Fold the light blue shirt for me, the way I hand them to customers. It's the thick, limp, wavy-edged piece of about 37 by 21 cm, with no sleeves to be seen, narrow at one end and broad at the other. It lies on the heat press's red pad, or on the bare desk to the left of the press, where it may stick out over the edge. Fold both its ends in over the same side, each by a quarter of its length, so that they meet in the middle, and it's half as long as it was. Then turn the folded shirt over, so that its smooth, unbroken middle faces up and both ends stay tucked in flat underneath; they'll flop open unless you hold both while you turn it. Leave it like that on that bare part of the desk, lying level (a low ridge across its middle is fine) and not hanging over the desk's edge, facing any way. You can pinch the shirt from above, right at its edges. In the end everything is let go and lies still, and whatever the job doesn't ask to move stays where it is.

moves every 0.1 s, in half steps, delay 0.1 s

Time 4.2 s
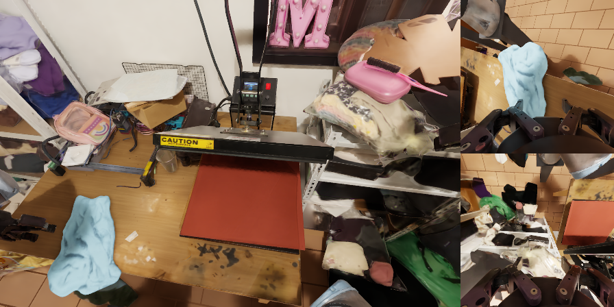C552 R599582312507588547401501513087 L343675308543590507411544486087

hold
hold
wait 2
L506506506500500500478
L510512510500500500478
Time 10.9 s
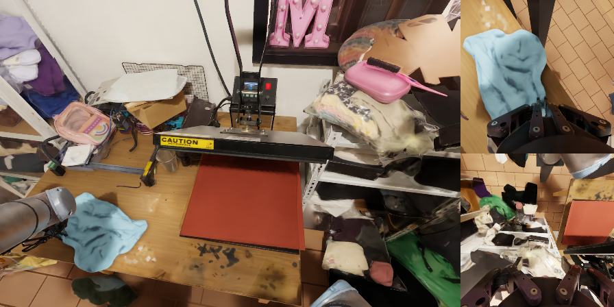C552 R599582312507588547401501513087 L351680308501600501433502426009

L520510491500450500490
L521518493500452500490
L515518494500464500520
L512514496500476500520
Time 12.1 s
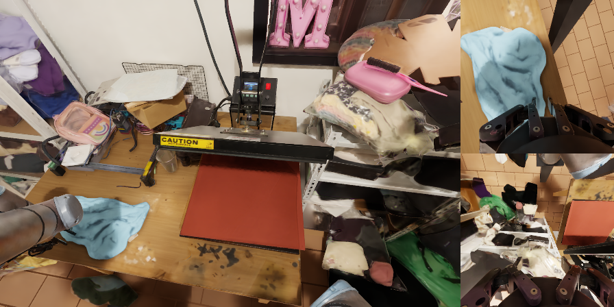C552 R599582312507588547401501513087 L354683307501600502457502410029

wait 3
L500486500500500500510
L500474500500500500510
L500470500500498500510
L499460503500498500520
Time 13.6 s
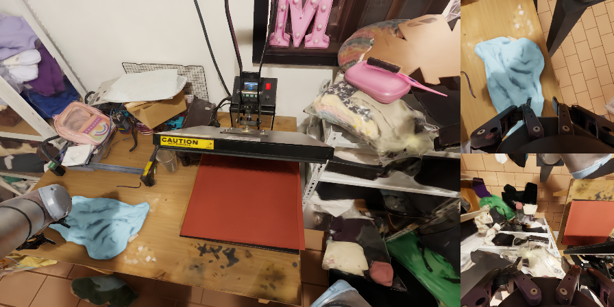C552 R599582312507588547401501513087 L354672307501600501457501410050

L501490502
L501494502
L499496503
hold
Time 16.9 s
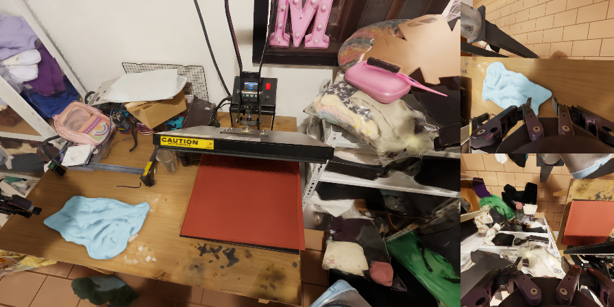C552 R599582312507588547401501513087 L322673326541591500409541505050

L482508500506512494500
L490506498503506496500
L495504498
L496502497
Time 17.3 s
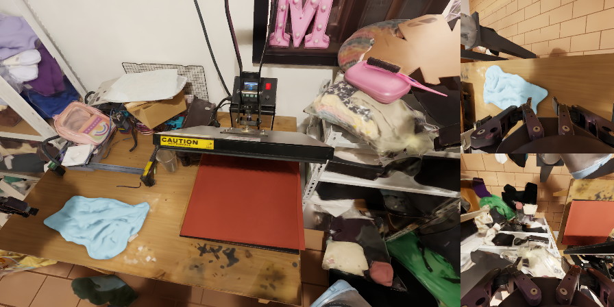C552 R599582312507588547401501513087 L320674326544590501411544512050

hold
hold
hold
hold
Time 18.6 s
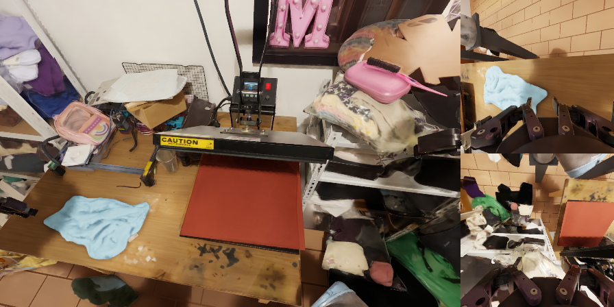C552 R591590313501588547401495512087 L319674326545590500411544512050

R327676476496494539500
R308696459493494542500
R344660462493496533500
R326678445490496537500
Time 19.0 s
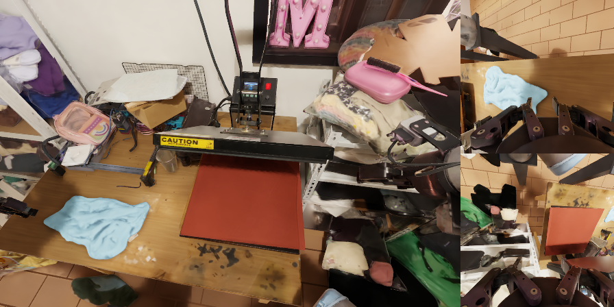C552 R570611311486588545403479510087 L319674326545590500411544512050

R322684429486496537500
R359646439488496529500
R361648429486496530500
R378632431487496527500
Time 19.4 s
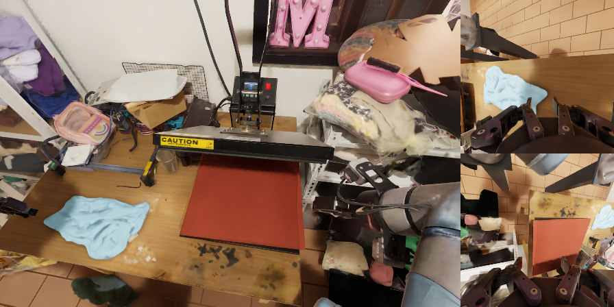C552 R550632304472587541407466509087 L320674326545590500411544512050

R400610440489496522500
R429578456492498515500
R455548472496498509500
R476526485
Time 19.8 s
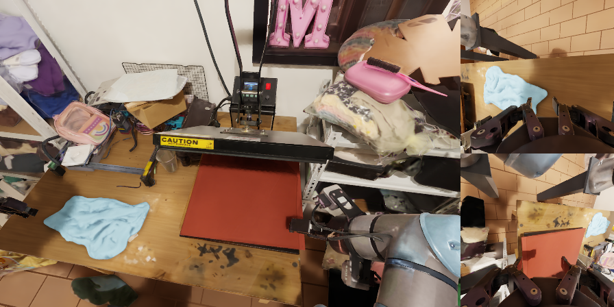C552 R538645297463586536410457510087 L320674326544590500411544512050

R489512492
R494506497
R496502497
hold
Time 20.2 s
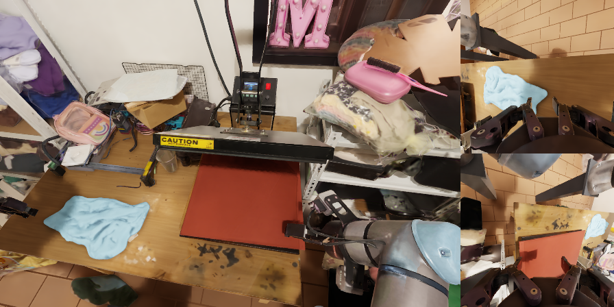C552 R536648295462585536411456510087 L320674326544590500411544512050

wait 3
R498498501
R494496506496500497500
R483492511494498497500
R468490521492498493500
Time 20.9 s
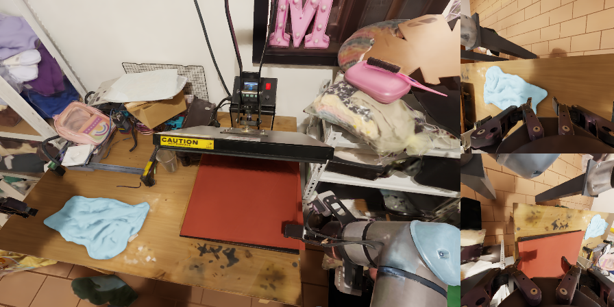C552 R535648295462586535411456510087 L320674326544590500411544512050

R449486532492498493500
R426486544493498490500
R399490553493498490500
R370496558495498491500
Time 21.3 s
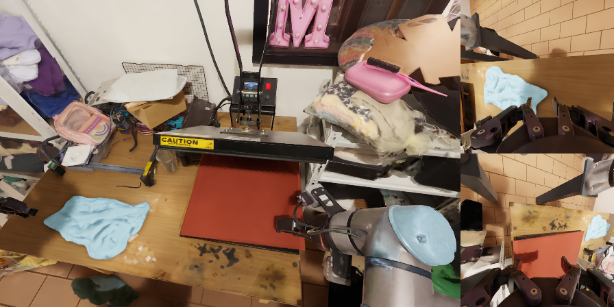C552 R530646298464588532409459511087 L320674326545590500411544512050

R338504557499500494500
R307512550503500496500
R283522535507502501500
R271528517509502504500
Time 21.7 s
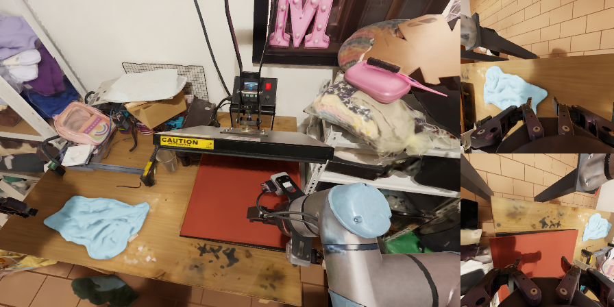C552 R512646305467589530408462511087 L320674326545590500411544512050

R272534496509504509500
R287536479508504511500
R317534470507502512500
R362526471505502509500
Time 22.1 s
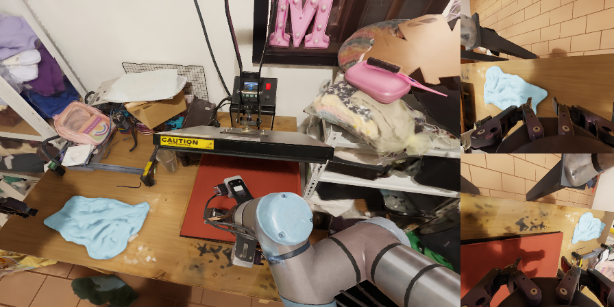C552 R485650306465587534409459510087 L320674326545590500411544512050

R409518478504502507500
R448510487
R474506493
R488502499
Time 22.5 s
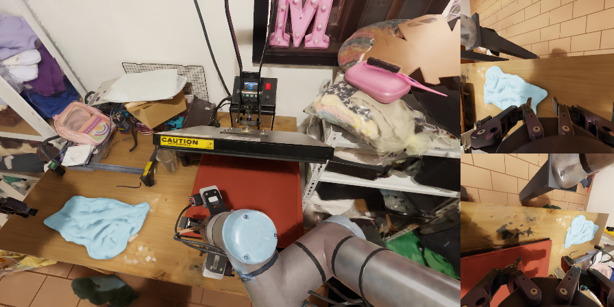C552 R472653303462586535411456510087 L320674326545590500411544512050

R495502503
R499500503
hold
hold
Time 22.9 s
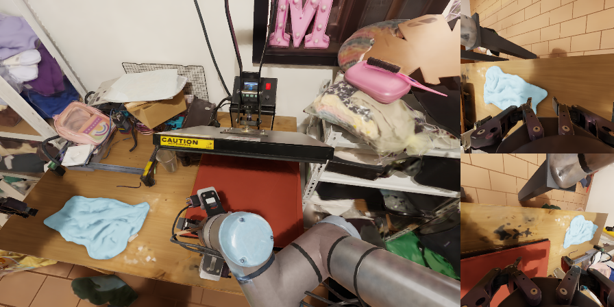C552 R471653302462585536411456510087 L320674326545590500411544512050

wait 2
R490500507
R459502529497500499500
R411508554
R354524579493498499500
R302544596491498500500
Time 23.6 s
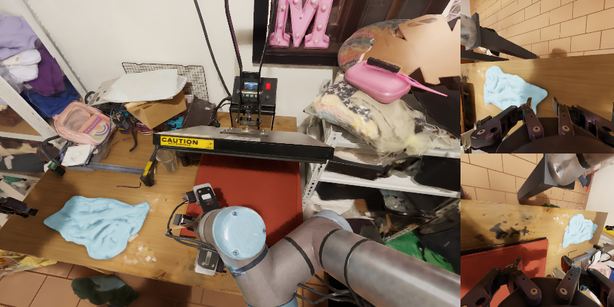C552 R467653306462586535411456511087 L320674326545590500411544512050

R261570600491498500500
R304564574494500501500
R293584562494500501500
R298598546
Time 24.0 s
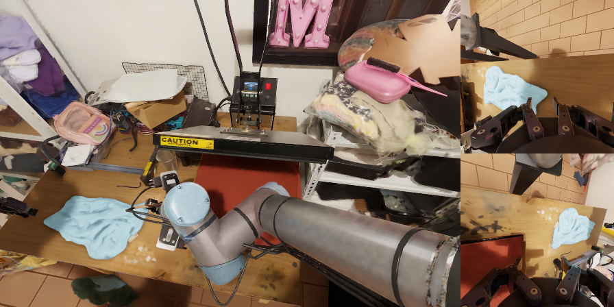C552 R442659318462587532411456512087 L320674326545590500411544512050

R305604533494500501500
R339592522
R388568510
R433544502
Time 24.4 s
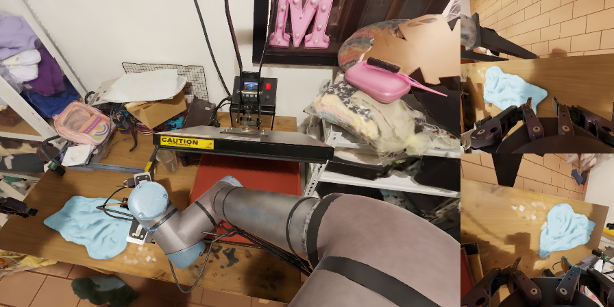C552 R420669323461587531411456512087 L320674326545590500411544512050

R465526498
R483514498
R492506498
hold
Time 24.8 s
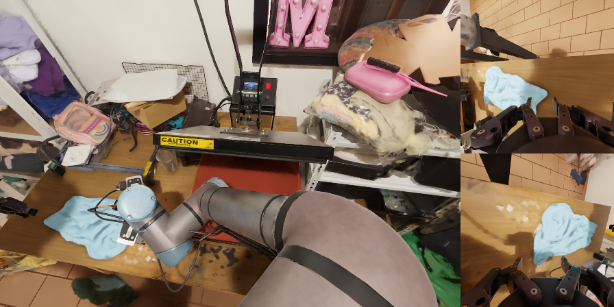C552 R413674323461587530411456513087 L320674326545590500411544512050

R504498498
R506496499
R507496501
R507496501
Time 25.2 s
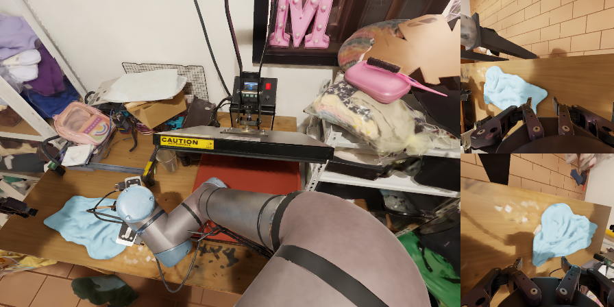C552 R413674323461587530411456513087 L320674326545590500411544512050

R505494502
R504494503
R501496502
hold
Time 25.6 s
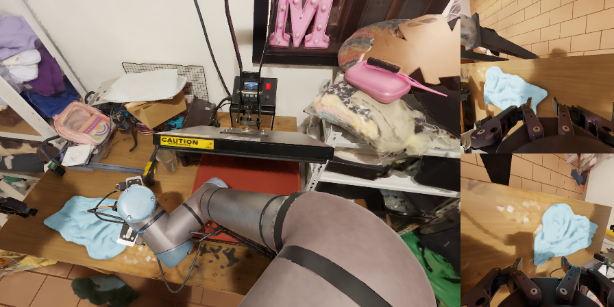C552 R414674323462587530411456513087 L320674326545590500411544512050

hold
hold
hold
R496510500500500500478 L504510498
R495520498500500500478 L508520498
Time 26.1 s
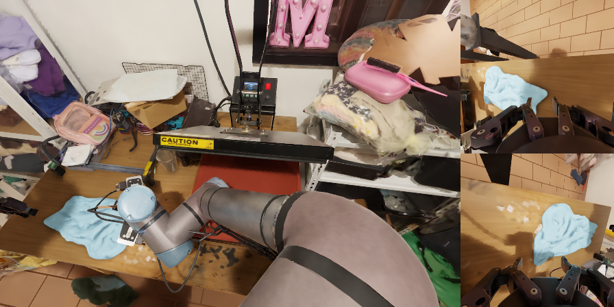C552 R414674323461587530411456513087 L320674326544590500411544512050

R492526498500500500478 L510526497
R492532498 L511532494
R491532496500500500467 L512532496500502500494
R492532498500500500479 L512530496500502500494
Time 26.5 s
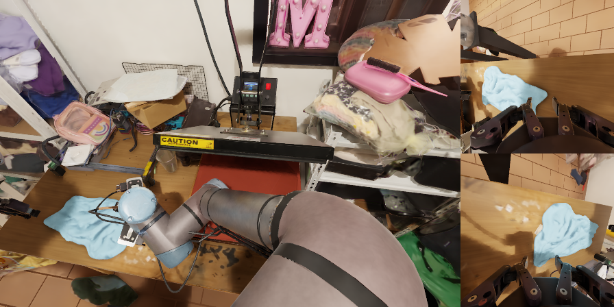C552 R413676323461587530411456513065 L320676325544590501411544512050

R494530497500500500478 L510528497500502500494
R494528497499500498478 L510526497
R496522497499500498489 L507520496
R496522497 L505520497
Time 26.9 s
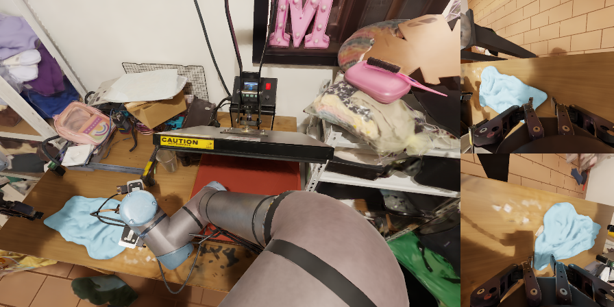C552 R412679323461587530411456513044 L321679325544590501411544513043

R496520497 L505518497
R497520499 L505518497
R497520499 L505518497
R497516499 L504514498
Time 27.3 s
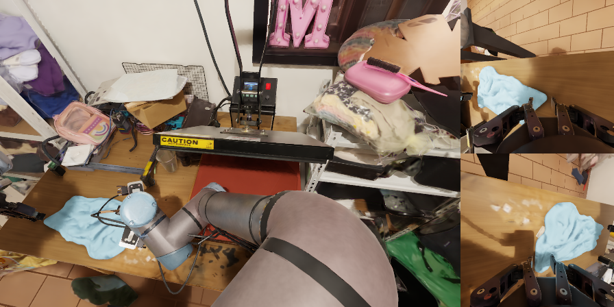C552 R412681323461587530411456513043 L321681325544590500411544513043

R499516498 L504514500
R499514498 L504512500
R498514496 L504512500
R498514496 L504512500
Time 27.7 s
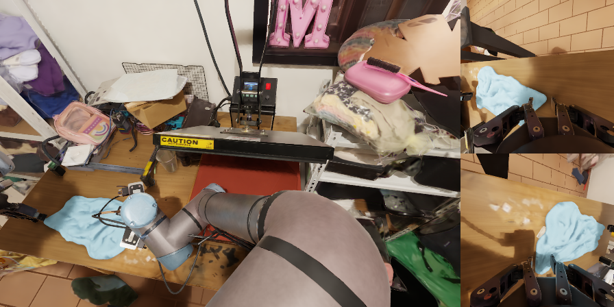C552 R412682323461587530411456513043 L322683325544590500411544513043

R498512496 L504510498
R496512497500500500485 L505510497500500500485
R496512497500500500485 L505508497500500500485
R495512498500500500485 L506508499500500500485
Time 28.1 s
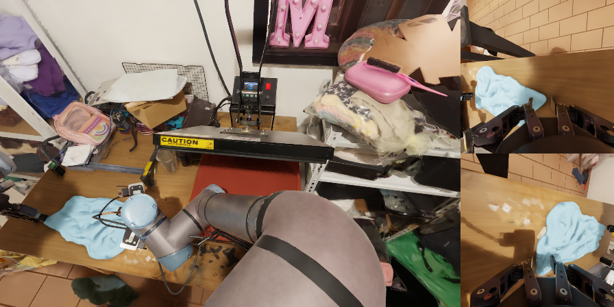C552 R412683323461587530411456513043 L322684325544590500411544513043

R495510498 L506508499
R495510498500500500484 L508508498499500498481
R495510498500500500489 L508508498499500498489
R495508498499500498489 L508506498499500498489
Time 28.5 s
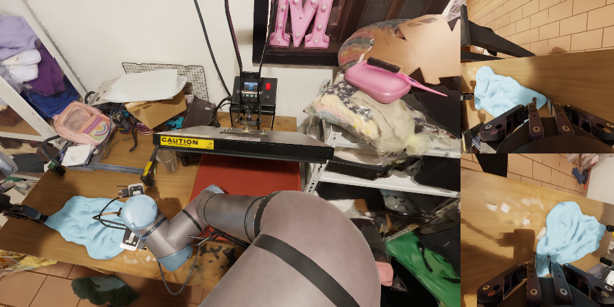C552 R411684323461587530411456513028 L322684325544590501411543513028

R497506499499500498471 L506504499499500498471
R499504498499500498478 L504502500500500500476
R499502498499498498482 L504500500500500500482
R501500497500500500482 L504496498500500500482
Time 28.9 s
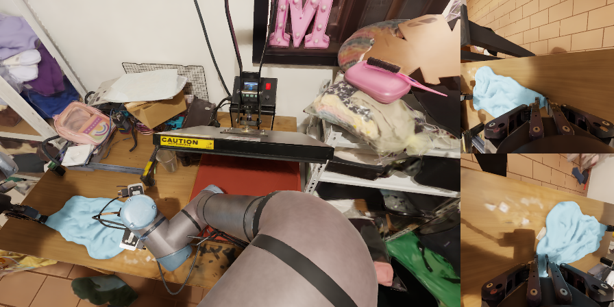C552 R411684323461587530411456513013 L323685325544590500411544513013

R501500497500500500492 L502496499500500500490
R499500498500500500492 L500494500500500500490
R499500498500500500492 L500496500500500500490
hold
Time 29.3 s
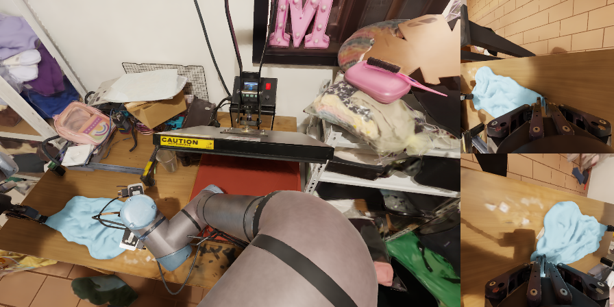C552 R411684323461587530411456513008 L323685324544590500411544513009

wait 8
R502490499 L504490500502500508490
R503480501 L508478498503500519490
R503470501 L512470496504500529490
R501468502 L512472496503500528490
R502466504 L513468495505500531490
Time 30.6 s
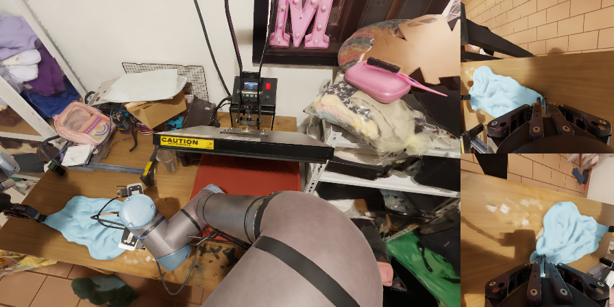C552 R411682322462587530411456513008 L323682325538592501408538513009

R502464504 L513466495505500531491
R503460505 L515462494505500536491
R503466505 L512468493504500529491
R505464504 L517468493503500528491
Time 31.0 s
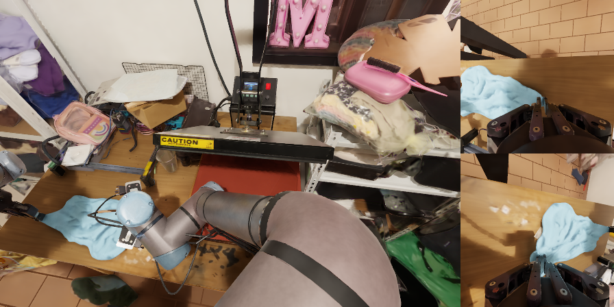C552 R411679322462588529411457513008 L325678324526597503404525514009

R506464503 L520470494503500523491
R508462502 L524468494502500521491
R510460502 L528466494502500521491
R512462501 L529466496502500521491
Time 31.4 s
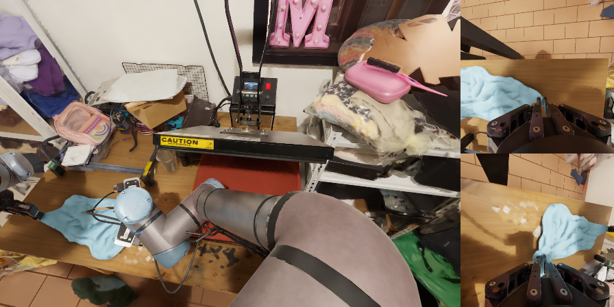C552 R412675322462587530411456513008 L327674324515599505402515514009

R512460501 L531464495504500520491
R511466499 L527470495502500517491
R512468498 L528472494502500517491
R517470498 L531474495503500519491
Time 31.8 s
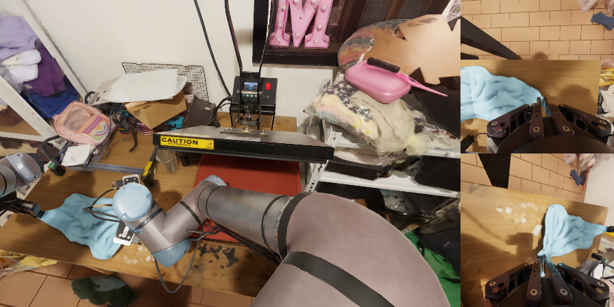C552 R413670322462587530411456513008 L331669323507600506401506514009

R519470497 L535476493502500521491
R521470498 L537476494502500521491
R523470497 L539476493503500523491
R523470497 L537476494502500521491
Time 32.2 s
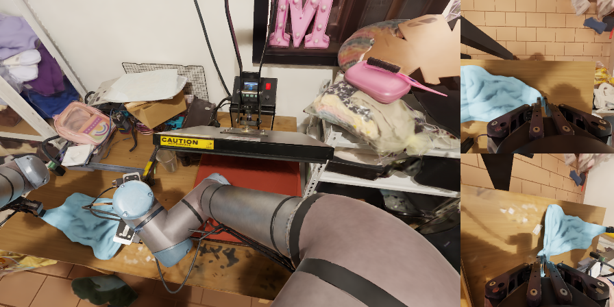C552 R415667322462587530411456513008 L335666323499600507401498514009

R528474497 L539480493502500517491
R531478495501500497492 L541484492503500514491
R536482495 L544486493501500511491
R540482495 L545488492502500508491
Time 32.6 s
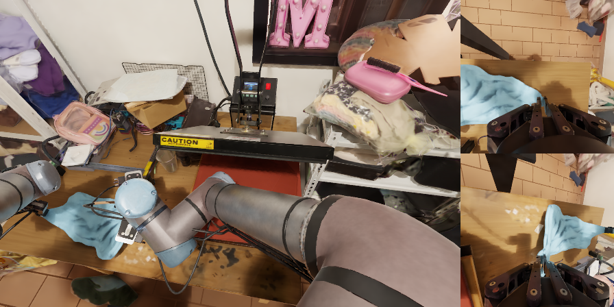C552 R418664321462588530411457513008 L339663322491599508402490514009

R537486496 L539490493501500506491
R538488496501500497492 L541492492501500506491
R538490496 L541494492501500506491
R540490495498500496492 L544496490500500509491
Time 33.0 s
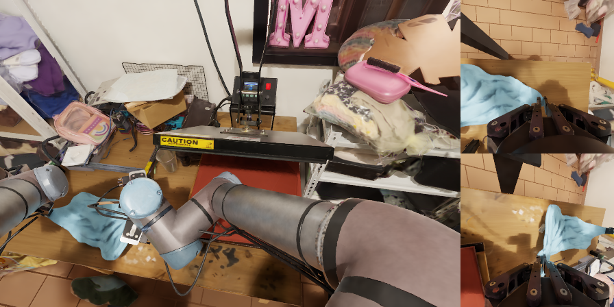C552 R423663320463588530410458513008 L344662321488599509402487514009

R543490495 L546498489500500509491
R534492496 L536498492499500507491
R529498496500500496492 L536504492
R523504497499500494492 L536510492
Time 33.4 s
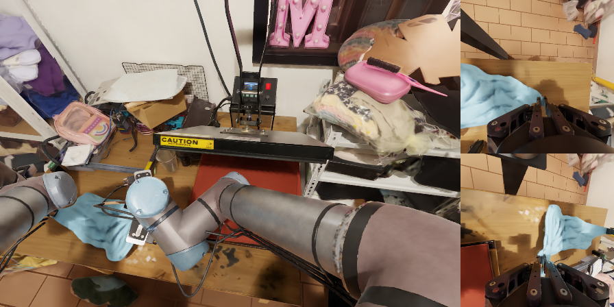C552 R427662319464589529410459513008 L349661320485598509402483514009

R523510497499500494492 L541514492
R521512498500500491492 L541516492
R509504500 L544510493499500498491
R496496502 L544502493
